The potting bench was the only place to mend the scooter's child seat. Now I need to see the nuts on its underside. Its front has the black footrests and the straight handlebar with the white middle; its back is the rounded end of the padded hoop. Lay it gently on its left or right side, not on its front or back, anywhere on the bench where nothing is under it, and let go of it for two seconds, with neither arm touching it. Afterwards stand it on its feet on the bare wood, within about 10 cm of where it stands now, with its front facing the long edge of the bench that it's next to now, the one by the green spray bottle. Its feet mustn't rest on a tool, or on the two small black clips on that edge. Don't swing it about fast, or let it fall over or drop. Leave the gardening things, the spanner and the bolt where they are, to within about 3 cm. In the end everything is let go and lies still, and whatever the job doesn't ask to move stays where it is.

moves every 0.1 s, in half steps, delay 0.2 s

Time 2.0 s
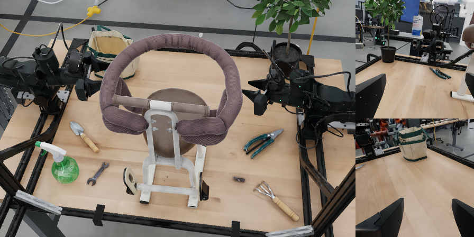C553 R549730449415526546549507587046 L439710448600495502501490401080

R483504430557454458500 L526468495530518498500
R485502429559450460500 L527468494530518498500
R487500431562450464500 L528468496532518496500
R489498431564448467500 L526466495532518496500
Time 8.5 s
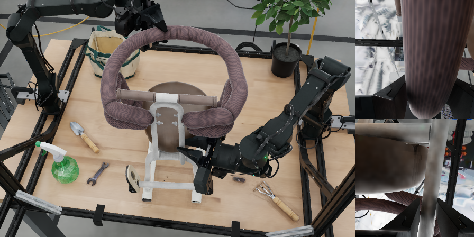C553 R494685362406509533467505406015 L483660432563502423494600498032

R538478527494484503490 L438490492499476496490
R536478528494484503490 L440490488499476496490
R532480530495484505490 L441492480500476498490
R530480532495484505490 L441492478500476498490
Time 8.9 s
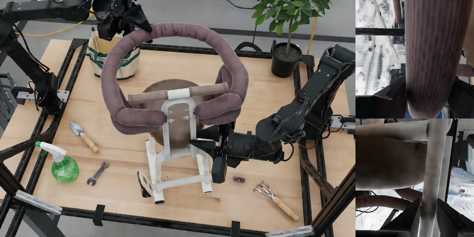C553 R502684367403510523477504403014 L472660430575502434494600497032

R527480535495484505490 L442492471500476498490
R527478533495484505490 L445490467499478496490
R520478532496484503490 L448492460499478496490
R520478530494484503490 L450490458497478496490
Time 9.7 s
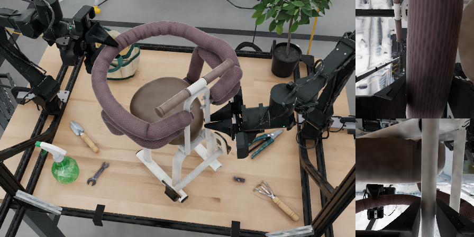C553 R510684377401513501499502400013 L454659417592503461496600498032

R504478530495486505490 L466492444500478498490
R502474532495486505490 L466490440497478496490
R498480531495486505490 L470494441497478496490
R495484527497488504490 L474496443497480496490
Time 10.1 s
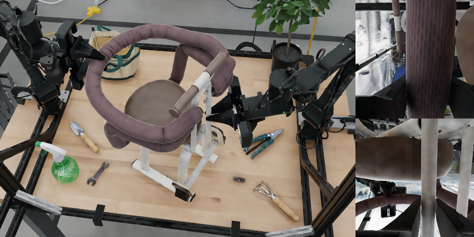C553 R511683383402514489511501401013 L446660404597502477498600499032

R495494521497490504490 L482504454498484498490
R496500517497494504490 L487510465496488499490
R498506512497496504490 L491512477496494499490
R499504510497498504490 L492512485
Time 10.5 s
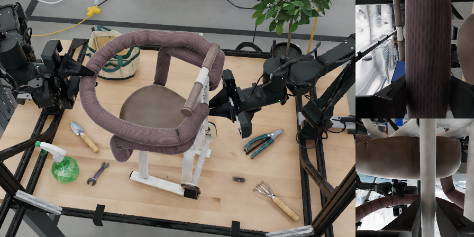C553 R510684387403515482518499402013 L443661394599501488499600499032

R501502508497500504490 L495508495
R503500506497502506490 L497508496498500498490
R503496504497502506490 L498502498
R503496504 L496500501
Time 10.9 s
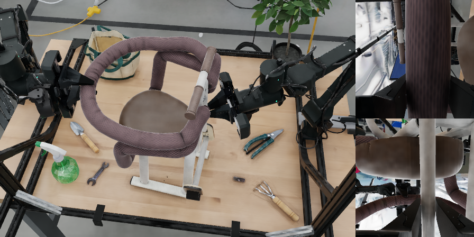C553 R510688389403514481519499402013 L443665392600500491499600499032

R502494502 L498498500
R502490502 L498496498
R502490500 L498496498
R502490500 L498496498
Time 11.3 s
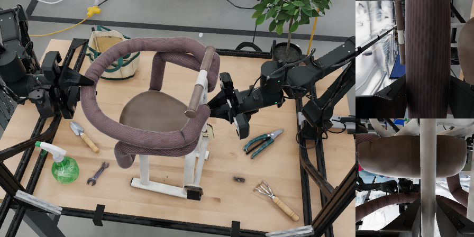C553 R510688389402513482518499402013 L443666392600500491500600498032

R502488502 L498496498
R504490499 L498496498
R502490500 L498496498
R502490502 L498496498
R502488502 L498496498
R502490500
R502488502
R504490499
R502488502 L498496498
R503492508496500503490 L501494508496500501490
R504496516494502503490 L505492520
R504498530491506505490 L509490537492502503490
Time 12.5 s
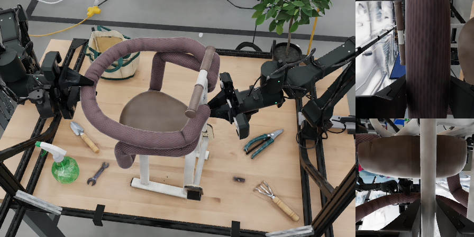C553 R510688390402513482518498402013 L443666392600500491500600498032

R505500540489510506490 L513484551488502504490
R509506553485516506490 L521480570484500504490
R512508563481522507490 L529476581483500506490
R520512572477526507490 L536474590479500509490
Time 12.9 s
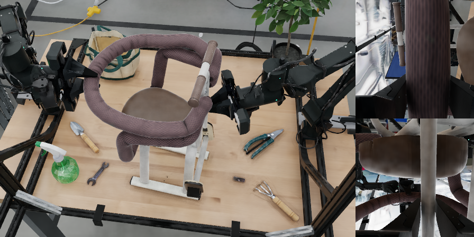C553 R511688394402509484515493401013 L445665399599502489497600492032

R524510577474530505490 L541474594477500509490
R525512579472534502490 L541482595475500509490
R525510581470534500490 L539488596473500510490
R523514582469534498490 L533494599473500508490
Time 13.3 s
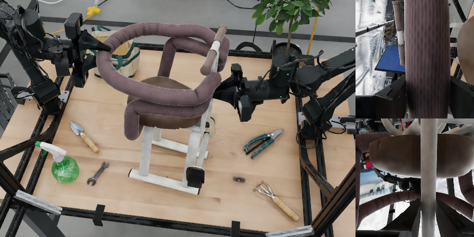C553 R515688407400501500500478403013 L451660417599507488490597478032

R518518578469532496490 L529502597473502506490
R518522576469530494490 L525510598473500506490
R518522576469528494490 L525514596473500506490
R517528570469524494490 L522516592474500503490
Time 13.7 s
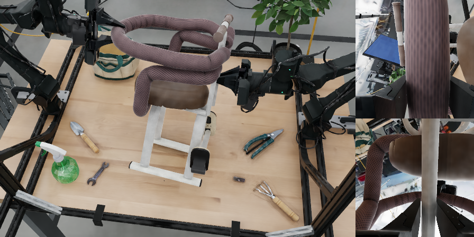C553 R519689422403506522477458412013 L458660437598511487484590459032

R517530566469520494490 L522520592474502503490
R517534564471516494490 L521522586474502503490
R514536563471512496490 L519524584474500503490
R514538559474506499490 L517528581476500503490
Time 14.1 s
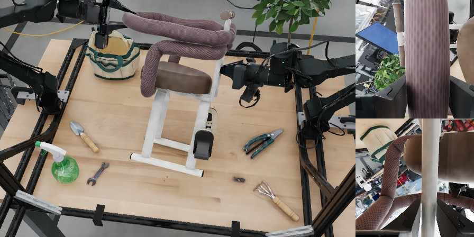C553 R521694437408517535462442428013 L462665456598513485481580443031

R514536557474504501490 L519532580476500503490
R513542555474502503490 L516534579476498503490
R513542553474500505490 L516534577476498503490
R513542551475500507490 L516538575476498503490
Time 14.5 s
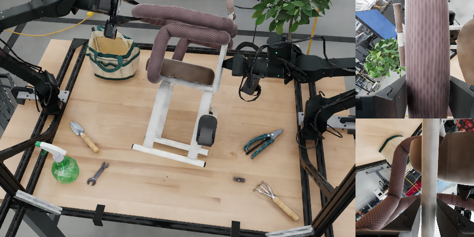C553 R524701449410524536458430442013 L467672472598514483478567429031

R512544549474500505490 L514542573478500503490
R512546549475500507490 L513546571478500503490
R512546545475498507490 L511548571478498503490
R512548543475500507490 L509550567478498505490
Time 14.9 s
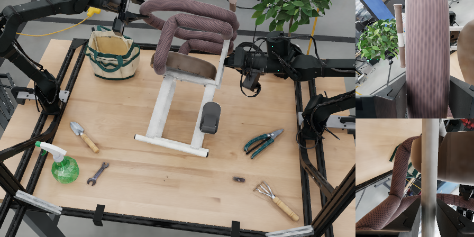C553 R527711460409527531462418458013 L471684489597515481476550417031

R509550541477500507490 L509552565478498505490
R509548537477500507490 L508550559478498503490
R508546533478500505490 L505548556480496501490
R505540526480500505490 L502544548484496500490
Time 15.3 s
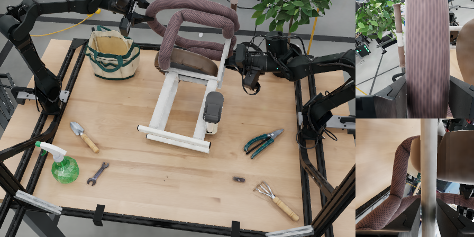C553 R529719468408527526465411471013 L473694499596516479474536410031

R505538522482500504490 L500540542486498500490
R505534520482500502490 L501532536486498502490
R506528517484500502490 L502526534488498502490
R506526513484500504490 L504520532490498501490
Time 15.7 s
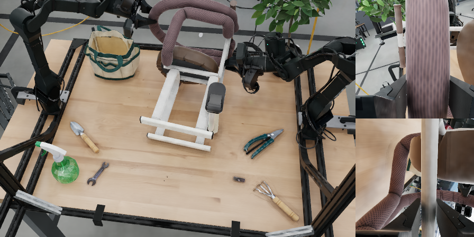C553 R530726474407527524469407482013 L474704508597515479475523406031

R506526513484500504490 L506518529488498504490
R508520511486500504490 L503512526492498503490
R507516507488500504490 L503506522494500501490
R504508503494500503490 L500498516
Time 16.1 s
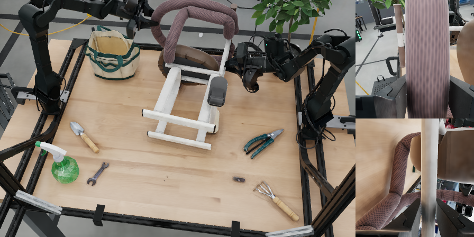C553 R531731478406527521471405492013 L475711513596516478475513404031

R502504502 L497496510
L497494508
L497494506
L497494508
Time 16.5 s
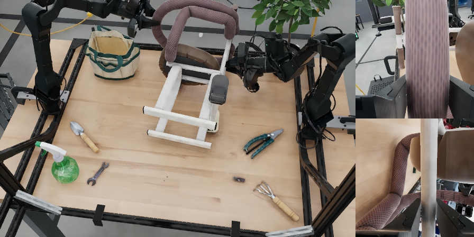C553 R531732478405525520473404494013 L476711514596516476474511404031

L497496508
L495496509
L495494509
L495494509
L497494508
L497494508
L495494509
L495494509
R502502500498500500518 L497494508502496500521
R502502500498500500518 L497496506502496500521
R502502500498500500516 L495494509502498498519
L499500504
hold
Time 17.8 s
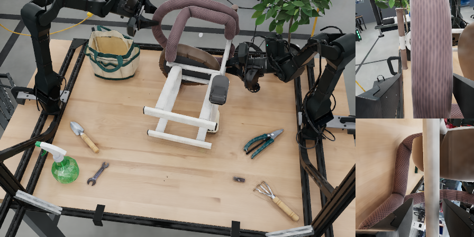C553 R532733478406526520473404496029 L475710515596515478476513404049

hold
hold
R510496497500500500506 L488500504500500500528
R520494495500500500506 L478498503500500500528
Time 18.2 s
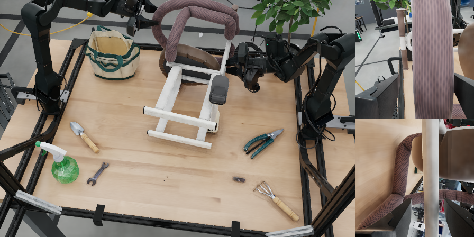C553 R531732478405526520473404496031 L475710515596515478476513404051

R537492493 L461494507500500500518
R549488490 L451490510
R545492488500500500509 L457490510
R531494494500500500509 L469492508
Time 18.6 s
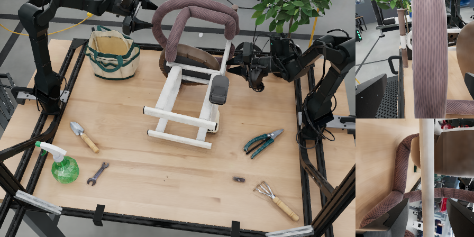C553 R538730477405525520473404496036 L468709517596515478476513404079

R516496496500500500506 L484496502
R506500499 L496498501
hold
hold
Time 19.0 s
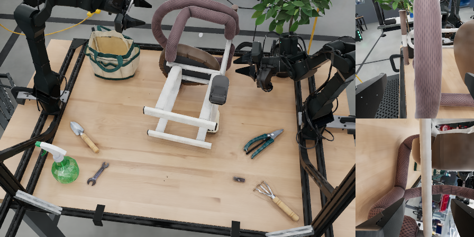C553 R542729476405525520473404496044 L464708518596515478476513404079

hold
hold
hold
hold
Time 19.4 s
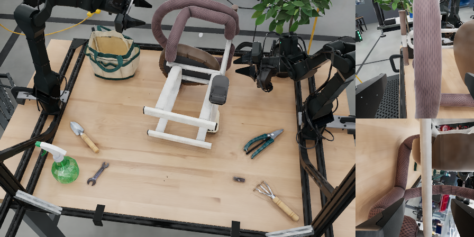C553 R542729476405525520473404496044 L464708518596515478476513404079

hold
hold
hold
hold
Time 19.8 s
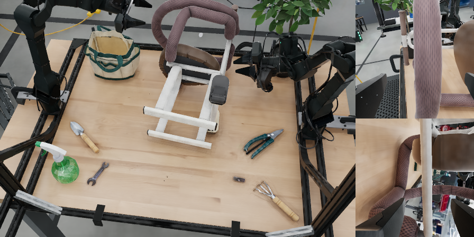C553 R542729476405525520473404496044 L464708518596515478476513404079

hold
hold
hold
hold
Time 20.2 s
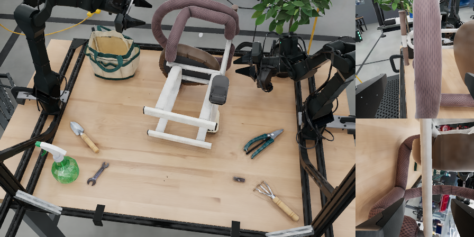C553 R542729476405525520473404496044 L464708518596515478476513404079

hold
hold
hold
hold
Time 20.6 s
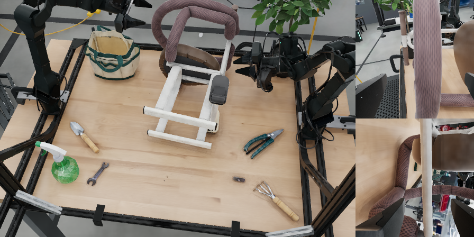C553 R542729476405525520473404496044 L464708518596515478476513404079

hold
hold
hold
hold
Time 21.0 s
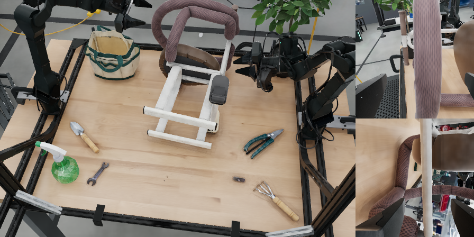C553 R542729476405525520473404496044 L464708518596515478476513404079

hold
hold
R492500501 L506502497
R486502502 L512502496
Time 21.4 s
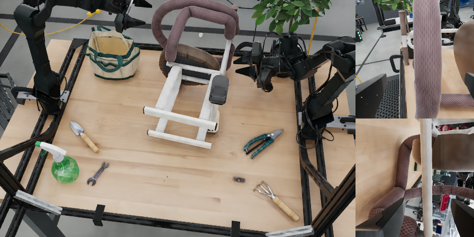C553 R542729476405525520473404496044 L464708518596515478476513404079

R474506503 L527506490
R464508505 L537508487
R460508505 L542510484500500502489
R460508505 L542510484500500502489
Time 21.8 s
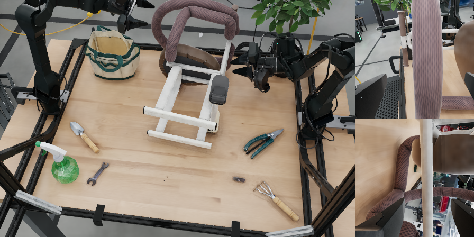C553 R538730476405525519473404495044 L468708517596514477476513404079

R470508502500500500489 L533506490500500500481
R478504503500500500489 L521506493498500500486
R490504503500502500460 L510502497500500500460
R496502501500502500464 L504502499500500500460
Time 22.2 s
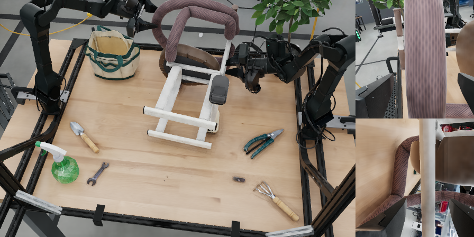C553 R531732477405526520473404495035 L476710514596515477475513404058

R500502500500500500477 L502500500500500500460
R500500500500500500486 L500502500498500500467
R500500500498500500486 L500500500500500500468
R500502500498500498486 L500500502500500500468
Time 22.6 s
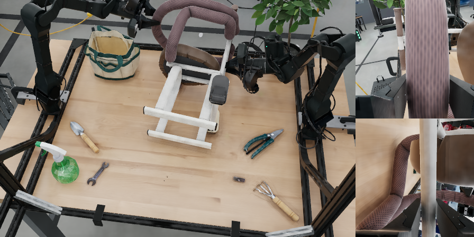C553 R531732477406526521473404495014 L476710514596515477475513404033

hold
hold
hold
hold
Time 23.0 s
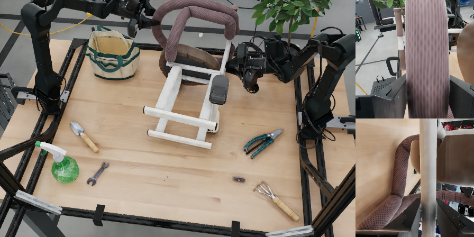C553 R531732477406526520472404495014 L476710514596515477475513404032

hold
R497494496504500499490 L497496494504500497490
R497490492506500497490 L494488489505500495490
R494482487511500492490 L487480478511500492490
R491476481517500490490 L482472468517500490490
R486458474523500489490 L478452454523502489490
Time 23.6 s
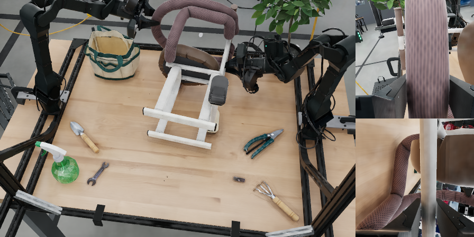C553 R530731477406528522470405493014 L475710513597514478476515404032

R484446468527500488490 L475436447526502486490
R485436464529500490490 L478420438529502488490
R487432461529498494490 L481414432529502488490
R488432457530498496490 L481412430531500490490
